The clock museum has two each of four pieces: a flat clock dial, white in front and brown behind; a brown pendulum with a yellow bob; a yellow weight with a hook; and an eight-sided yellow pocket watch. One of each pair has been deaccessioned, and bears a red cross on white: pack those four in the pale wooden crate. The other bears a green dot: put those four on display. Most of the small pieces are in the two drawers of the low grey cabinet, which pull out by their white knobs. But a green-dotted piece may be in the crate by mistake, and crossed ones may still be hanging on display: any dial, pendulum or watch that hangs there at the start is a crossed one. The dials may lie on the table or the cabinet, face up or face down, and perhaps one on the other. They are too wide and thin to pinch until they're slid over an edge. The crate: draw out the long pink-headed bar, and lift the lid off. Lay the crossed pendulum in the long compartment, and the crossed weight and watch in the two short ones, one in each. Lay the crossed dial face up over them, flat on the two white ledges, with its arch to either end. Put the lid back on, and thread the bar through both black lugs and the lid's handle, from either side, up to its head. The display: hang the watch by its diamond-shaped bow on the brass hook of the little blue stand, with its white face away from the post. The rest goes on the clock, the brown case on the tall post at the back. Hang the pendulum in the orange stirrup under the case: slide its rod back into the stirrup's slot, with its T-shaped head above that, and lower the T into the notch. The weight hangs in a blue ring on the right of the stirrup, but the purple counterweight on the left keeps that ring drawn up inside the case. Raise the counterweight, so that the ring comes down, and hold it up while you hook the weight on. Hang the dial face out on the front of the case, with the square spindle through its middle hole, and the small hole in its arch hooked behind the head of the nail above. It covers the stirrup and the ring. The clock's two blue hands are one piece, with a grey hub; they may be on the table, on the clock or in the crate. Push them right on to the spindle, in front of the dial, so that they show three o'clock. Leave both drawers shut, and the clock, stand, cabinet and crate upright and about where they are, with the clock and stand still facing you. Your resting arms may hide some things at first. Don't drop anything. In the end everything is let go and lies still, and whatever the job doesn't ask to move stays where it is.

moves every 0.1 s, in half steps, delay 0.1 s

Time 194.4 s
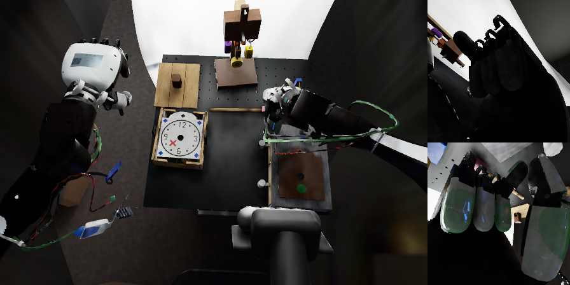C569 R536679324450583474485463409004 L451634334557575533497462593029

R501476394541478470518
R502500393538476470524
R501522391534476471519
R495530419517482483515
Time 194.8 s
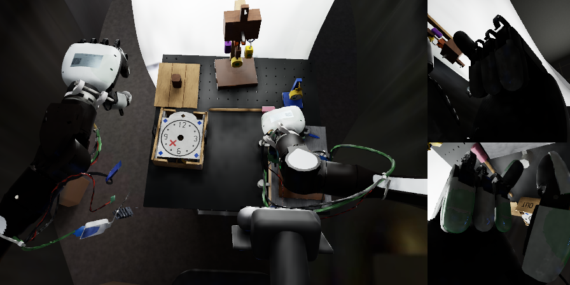C569 R539675310472596498490495401022 L451634334557575533497462593029

R490532445503488491511
R483518472497494500508
R480508483496496504506
R479502487497496506505
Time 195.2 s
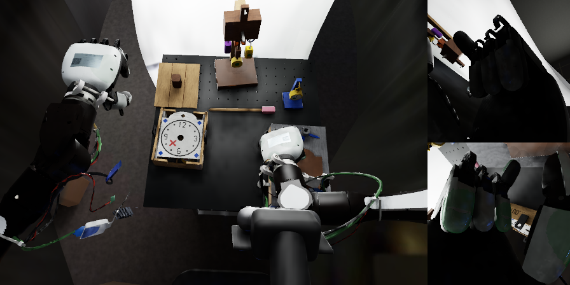C569 R541679302480598503494502400030 L451634334557575533497462593029

R480502489497496506505
R483502489496496504505
R482502487494496506500
R486500492497496506500
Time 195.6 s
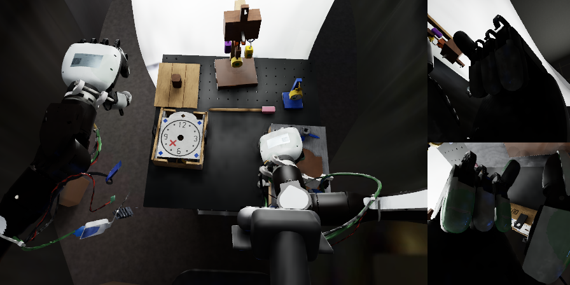C569 R541680302480598502495501400031 L451634334557575533497462593029

R491498497
R496498499
hold
hold
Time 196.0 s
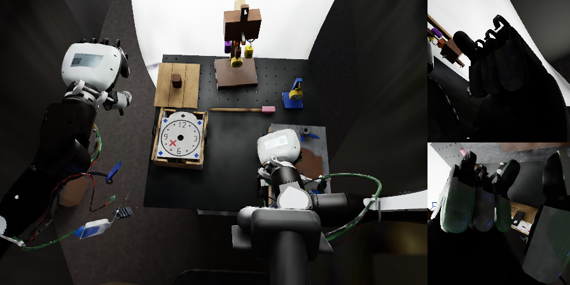C569 R539680301478598501496500400031 L451634334557575533497462593029

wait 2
R499506499
R496512499
R497516500
R499518499
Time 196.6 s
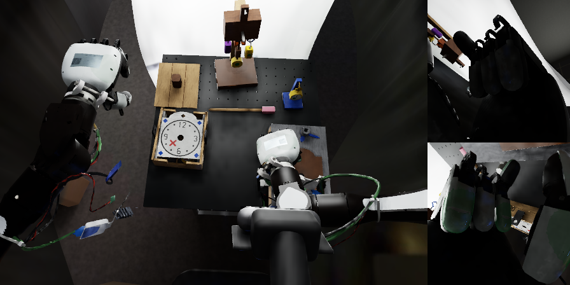C569 R538680301477597501496501400031 L451634334557575533497462593029

R499514499
R499514499
R499516499
R500500500
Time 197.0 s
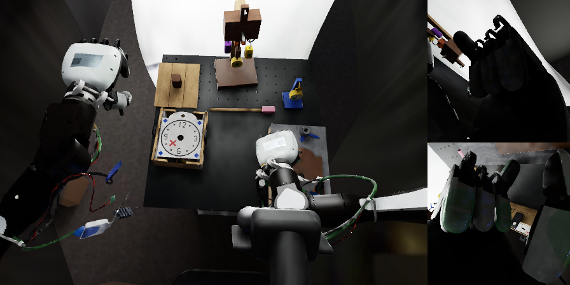C569 R538682301478597502496501400032 L451634334557575533497462593029

R500500500500500500500
hold
hold
hold
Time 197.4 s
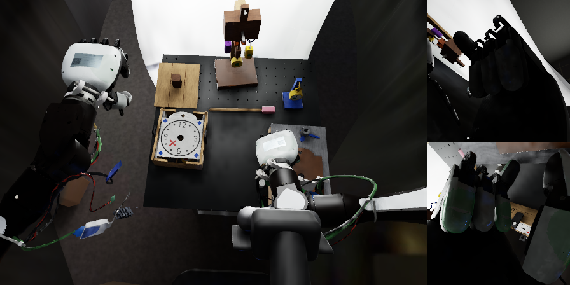C569 R538682301478597502496501400032 L451634334557575533497462593029

R507502499
R514500497497502500500
R527500496
R540500497
R549500498
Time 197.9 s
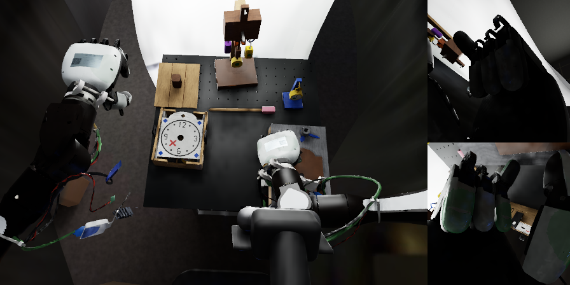C569 R539682301476597501497501400032 L451634334557575533497462593029

R552502498
R549502498
R545504497
R540504497
